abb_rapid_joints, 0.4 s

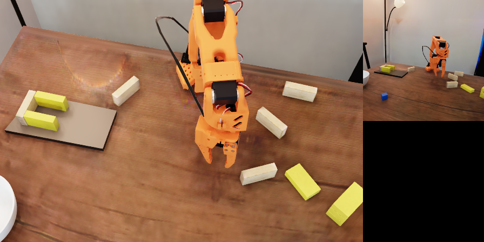R joints -18 -4 18 67 73, 195 68 63, 14 2 -99, -4 -100 -3, 23. Camera 529 74 700, -52 -11 -84, -21 98 0
MoveAbsJ [-18.3,-3.7,18.3,66.8,72.9], vmax, fine, tool0;
g_MoveTo 22.7;

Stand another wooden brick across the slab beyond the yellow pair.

MoveAbsJ [-45.9,-11.1,26.9,67.6,77.4], vmax, fine, tool0;
g_MoveTo 22.9;
